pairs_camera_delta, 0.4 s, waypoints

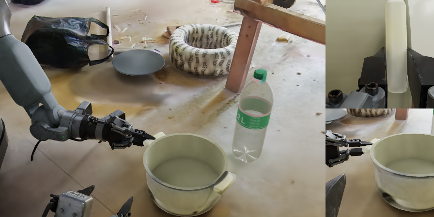R -90 149 650, 33 -35 87, 94 19 -28, 74. L -29 83 970, 96 18 -22, 2 -82 -58, 14. Camera 721, 0 -82 -57

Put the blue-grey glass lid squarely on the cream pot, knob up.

R: grip=+1 | L: position x=-3 y=+0 z=+5 rotation rx=+0.4 ry=+0.1 rz=-0.3 grip=+22
